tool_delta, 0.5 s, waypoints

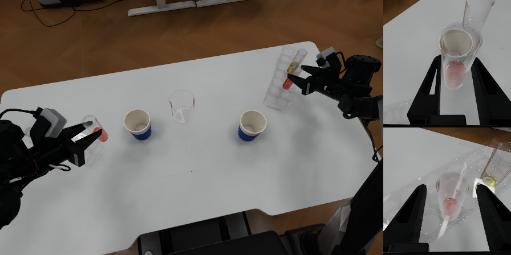R 338 593 474, -49 41 76, 84 -1 55, 52. L -234 500 230, 55 42 72, 79 1 -61, 28. Camera 702, 0 90 43, 100 0 0

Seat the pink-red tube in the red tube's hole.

R532465459513499496501 L513520524486499505472
